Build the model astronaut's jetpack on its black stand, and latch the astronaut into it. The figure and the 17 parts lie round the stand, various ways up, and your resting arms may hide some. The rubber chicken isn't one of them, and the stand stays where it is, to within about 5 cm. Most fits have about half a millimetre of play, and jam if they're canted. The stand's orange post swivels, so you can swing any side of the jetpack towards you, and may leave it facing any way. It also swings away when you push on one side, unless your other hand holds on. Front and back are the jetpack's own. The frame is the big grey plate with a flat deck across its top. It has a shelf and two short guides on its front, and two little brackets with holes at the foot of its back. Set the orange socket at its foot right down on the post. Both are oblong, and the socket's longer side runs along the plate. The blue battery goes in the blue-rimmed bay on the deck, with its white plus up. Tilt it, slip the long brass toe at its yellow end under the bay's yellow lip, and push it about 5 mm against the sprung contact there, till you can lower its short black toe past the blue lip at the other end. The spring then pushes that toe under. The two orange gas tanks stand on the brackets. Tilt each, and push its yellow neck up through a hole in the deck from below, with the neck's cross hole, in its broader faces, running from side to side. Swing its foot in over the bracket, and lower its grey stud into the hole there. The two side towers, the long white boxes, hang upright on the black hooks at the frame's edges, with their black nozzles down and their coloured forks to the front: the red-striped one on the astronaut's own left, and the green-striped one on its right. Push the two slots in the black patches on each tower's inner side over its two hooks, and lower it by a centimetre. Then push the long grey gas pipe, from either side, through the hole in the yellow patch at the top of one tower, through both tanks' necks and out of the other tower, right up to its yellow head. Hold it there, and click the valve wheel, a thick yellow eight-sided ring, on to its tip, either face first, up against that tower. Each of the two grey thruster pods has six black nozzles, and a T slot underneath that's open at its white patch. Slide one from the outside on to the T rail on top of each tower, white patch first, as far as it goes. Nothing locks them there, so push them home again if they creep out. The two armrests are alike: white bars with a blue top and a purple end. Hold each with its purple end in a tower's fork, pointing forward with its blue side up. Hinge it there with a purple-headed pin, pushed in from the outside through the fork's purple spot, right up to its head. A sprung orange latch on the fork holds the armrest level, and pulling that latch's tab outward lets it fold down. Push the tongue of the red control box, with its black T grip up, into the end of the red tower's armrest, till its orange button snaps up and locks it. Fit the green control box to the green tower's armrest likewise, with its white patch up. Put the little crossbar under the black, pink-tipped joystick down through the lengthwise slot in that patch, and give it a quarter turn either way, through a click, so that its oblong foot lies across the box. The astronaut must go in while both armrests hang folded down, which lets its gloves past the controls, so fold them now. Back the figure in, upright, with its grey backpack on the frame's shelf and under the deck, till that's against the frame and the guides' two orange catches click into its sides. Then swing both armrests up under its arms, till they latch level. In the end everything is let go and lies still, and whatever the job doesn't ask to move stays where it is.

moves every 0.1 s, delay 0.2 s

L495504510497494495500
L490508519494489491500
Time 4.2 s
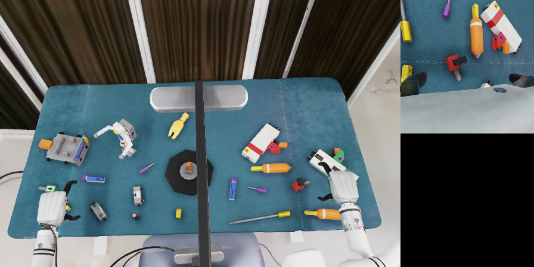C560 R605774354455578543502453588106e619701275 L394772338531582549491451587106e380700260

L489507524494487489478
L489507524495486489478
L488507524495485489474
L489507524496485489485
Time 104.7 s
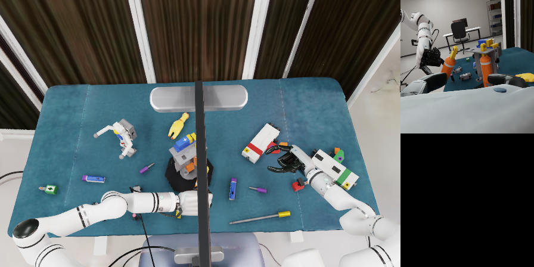C560 R557750363400498505504521598055e618684282 L497771341504580560596514475036e397708297

L490515524507478512490e589448545
L484520529509475511490e575487528
L493520517508480506490
L500520509508485500490
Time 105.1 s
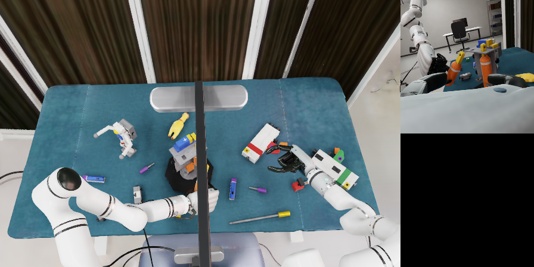C560 R557750363400498505504520598055e618683282 L497775347481575564596526498036e420684318

L499520512510486497490
L495519514512488494490
L494517514512491492490
L496511508508495494490
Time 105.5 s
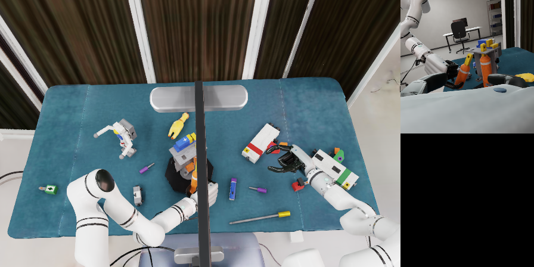C560 R557750363400498505504520598055e618683282 L495782354466565568594525524036e434697321

L496507507507497494490
L497505509509497493490
L494506509509497494490
L497505504505499496490
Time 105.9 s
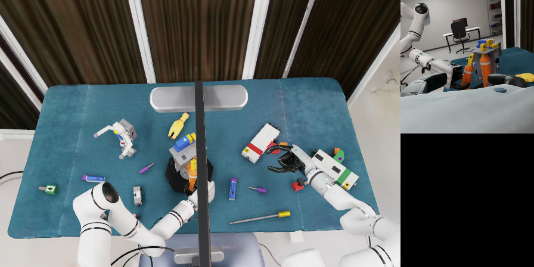C560 R557750363400498505504520598055e618683282 L493785359466558574593512533036e433711318

L497503504504499497490
L497501505505499496490e493515491
L497501504506499496490e492516490
L496502504505499496490
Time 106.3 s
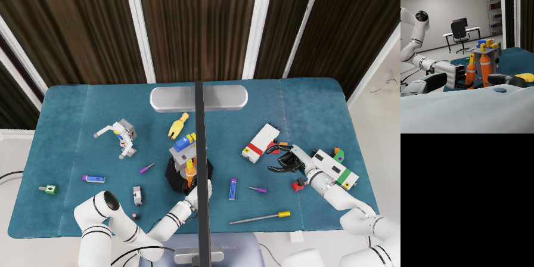C560 R557750363400498505504520598055e618683282 L491786362468554578593503536036e432718315

L497501504505500495490
L497501503504500497490
hold
hold
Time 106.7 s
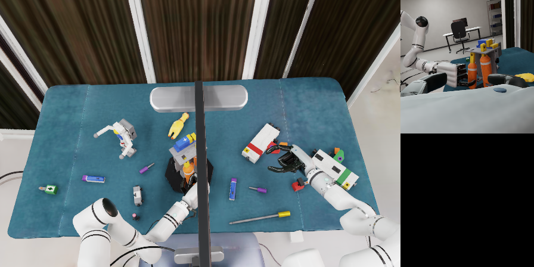C560 R557750363400498505504520598055e618683282 L490786364470550581593495537036e430723312

hold
hold
hold
hold
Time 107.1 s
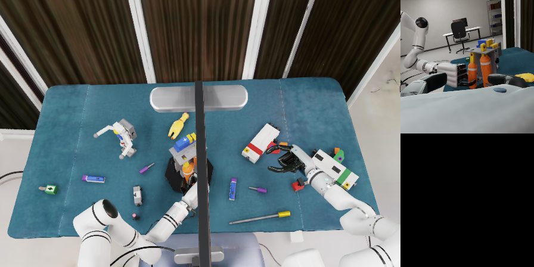C560 R557750363400498505504520598055e618683282 L490786364470549582593494537036e430724311

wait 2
L500499501501500499490
L499498502
L499496502
L499494503
L498492504
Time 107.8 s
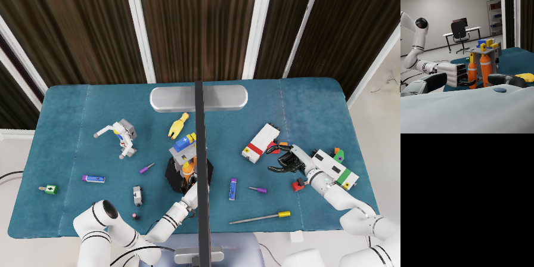C560 R557750363400498505504520598055e618683282 L490786364470549582593493537036e430725311

L499492504502500500490
L500493503
L501494503
L501495502
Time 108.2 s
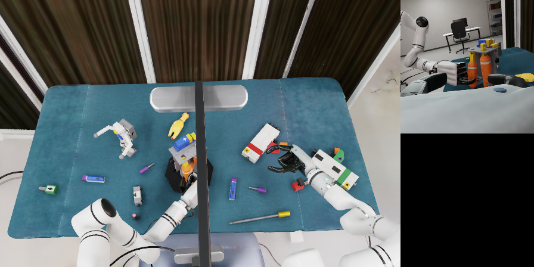C560 R557750363400498505504520598055e618683282 L489785364470548582593494537036e430723311

L501496502
L501496502
L501496502
L501496502
L500498501
hold
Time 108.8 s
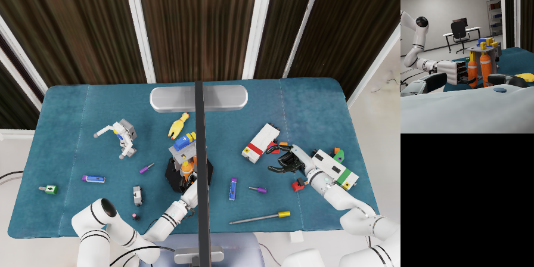C560 R557750363400498505504520598055e618683282 L489784365470548583593493537036e430723311

hold
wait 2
L500504499
L501507498
L501507497
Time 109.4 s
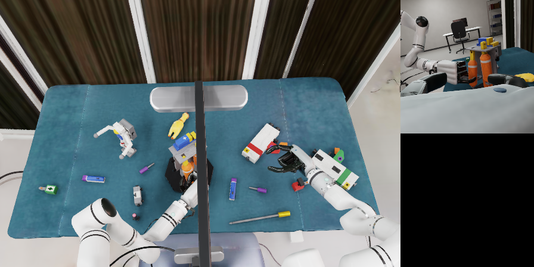C560 R557750363400498505504520598055e618683282 L489784365470547583593493537036e430723311

L501508496
L501509496
L502510496
L501506497
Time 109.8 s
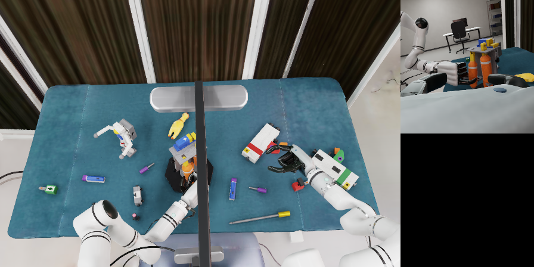C560 R557750363400498505504520598055e618683282 L489785365470547583593492537036e430725311

L500502497
L500502497
L499502499e495502498
L499503499e495502498
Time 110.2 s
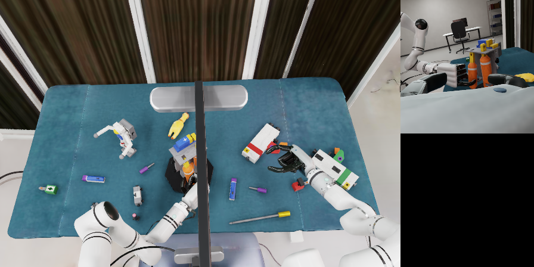C560 R557750363400498505504520598055e618683282 L490786364471546584593492537036e431726310

L499504499
L499504499
L499503499
L499503499
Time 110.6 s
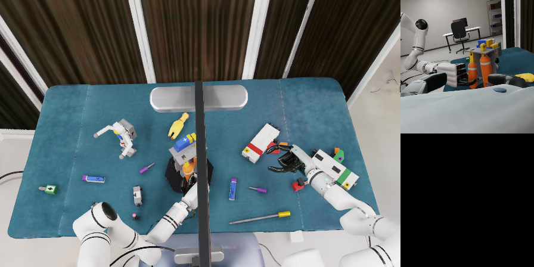C560 R557750363400498505504520598055e618683282 L490786364471546584593492537036e430726310

L499502499
hold
hold
hold
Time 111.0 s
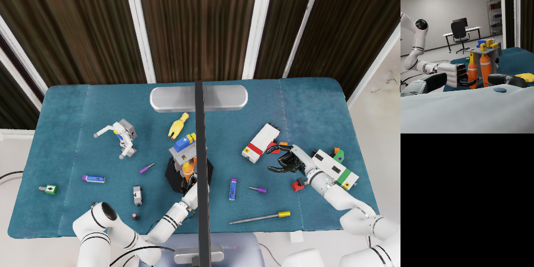C560 R557750363400498505504520598055e618683282 L490786364471547583593493537036e430726310

L499500500499501500490
L498499501
L498496503
L499494502
L500492502
L500491502
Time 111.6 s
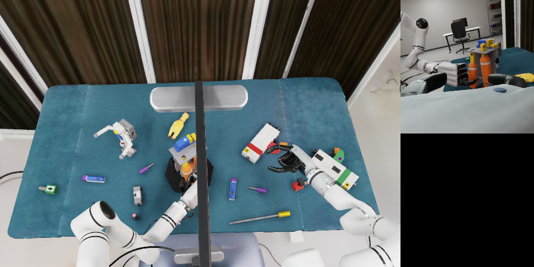C560 R557750363400498505504520598055e618683282 L489786364471548583593493537036e429725310

L501493502
L502495502
L502496502
L502496502
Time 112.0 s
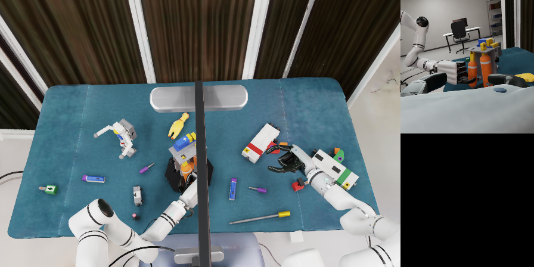C560 R557750363400498505504520598055e618683282 L488785365471548582593494536036e428723311

L502496502
L502496502
L501497501
L500498501
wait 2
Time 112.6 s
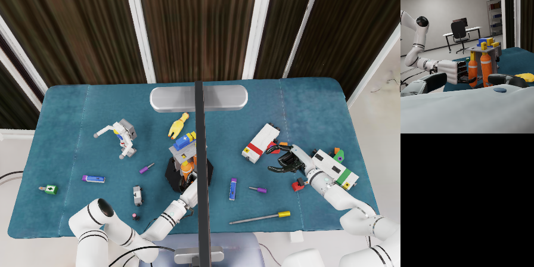C560 R557750363400498505504520598055e618683282 L489784365471548583593494536036e428723311

L501503499
L501506498
L500507498
L500509496
L500510496
L501511496
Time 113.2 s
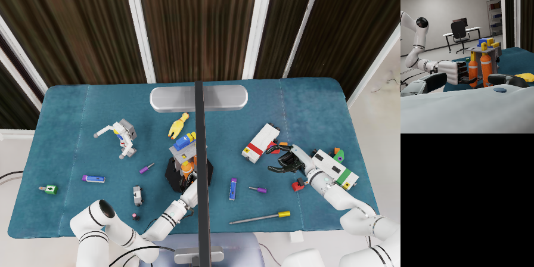C560 R557750363400498505504520598055e618683282 L489785365471547583593493536036e428724311

L499507497
L499504497
L499503497
L498503498
